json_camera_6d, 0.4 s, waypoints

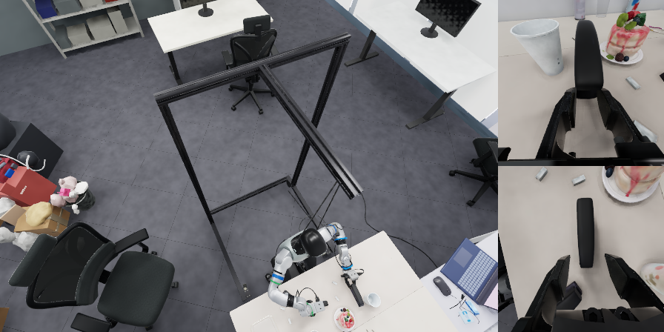R 380 840 1515, 48 32 81, 21 86 -47, 51. L 644 753 1594, 24 97 -6, -96 24 -12, 31. Camera 1800, 0 -49 -87
{"right": {"position": [0.380, 0.840, 1.515], "rotation": [0.849, -0.400, -0.344, 0.214, 0.857, -0.468], "gripper": 0.051}, "left": {"position": [0.644, 0.753, 1.594], "rotation": [0.104, -0.086, -0.991, -0.964, 0.235, -0.122], "gripper": 0.031}}

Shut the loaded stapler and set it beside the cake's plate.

{"right": {"position": [0.380, 0.840, 1.513], "rotation": [0.847, -0.401, -0.348, 0.212, 0.856, -0.471], "gripper": 0.052}, "left": {"position": [0.660, 0.809, 1.582], "rotation": [0.173, 0.156, -0.972, -0.963, 0.232, -0.135], "gripper": 0.018}}
